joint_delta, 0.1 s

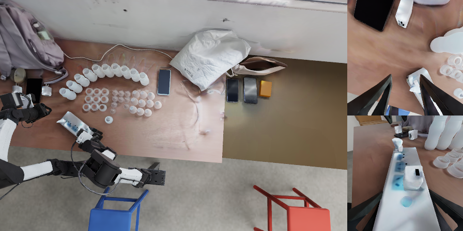R joints 63 112 28 57 3 3, 198 137 23, 45 76 -46, 86 -52 -1, 81. L joints 23 86 60 -50 5 -9, 291 339 104, 27 2 -96, 50 -86 12, 56. Camera 170 -366 1115, 16 2 -99, 10 -100 0

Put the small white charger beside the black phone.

R501518485484506500478 L388500579337492287501
